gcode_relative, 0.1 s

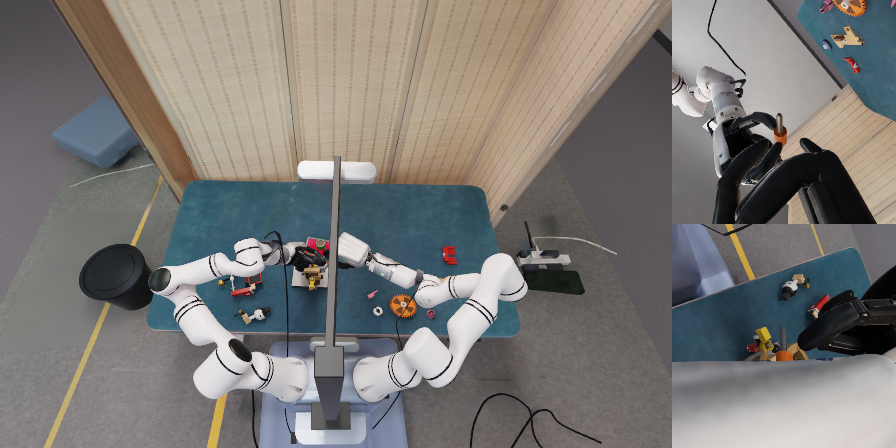R 338 -3 321, -15 62 -77, 44 74 51, 13, tips -22 99 115, -42 110 144, -35 73 84, -48 74 69, -61 80 56. L 339 23 317, 5 -100 -7, 69 8 -72, 31, tips 28 90 117, 53 120 138, 44 73 82, 57 75 69, 70 80 55. Camera -156 -2 1303, 54 -1 -84, -1 -100 1

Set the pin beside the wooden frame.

T1 G91 G1 X0.0 Y0.0 Z0.0 A0.0 B0.0 C0.0 S0.0
T2 G91 G1 X0.2 Y-4.9 Z1.5 A0.0 B0.0 C0.0 S28.6
